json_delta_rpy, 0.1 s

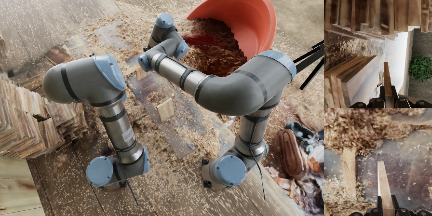R 588 90 165, 1 32 -95, -81 -55 -19, 16. L 630 420 166, 70 61 -37, 24 29 93, 12. Camera -43 -2 949, 41 1 -91, 0 -100 -2

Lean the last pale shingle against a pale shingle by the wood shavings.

{"right": {"grip": 0.00}, "left": {"position": {"x": -7.9, "y": -11.4, "z": 5.8}, "rotation": {"roll": -1.4, "pitch": 2.0, "yaw": -1.0}, "grip": 0.00}}
